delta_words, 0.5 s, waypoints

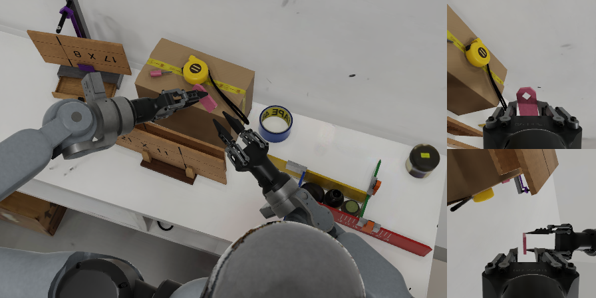R -5 1008 571, -64 -33 69, -64 -27 -72, 30. L -53 983 611, 77 42 48, 53 -84 -11, 36. Camera 1300, 0 90 44, 100 0 0

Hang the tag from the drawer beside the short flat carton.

R left 21 up 13 away 26 tipright 1 open 1 L right 1 up 1 tipaway 0 close 7
